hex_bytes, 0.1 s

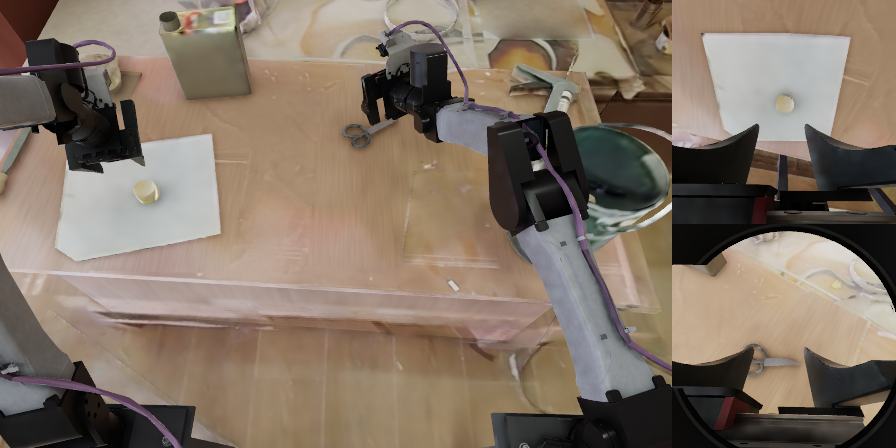R 88 677 695, -45 42 79, 87 0 50, 82. L -404 628 492, -10 88 47, 98 0 21, 72. Camera 759, -1 87 49, 100 1 0

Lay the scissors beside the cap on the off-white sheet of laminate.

80080080080080080010E8008008008008008002AB
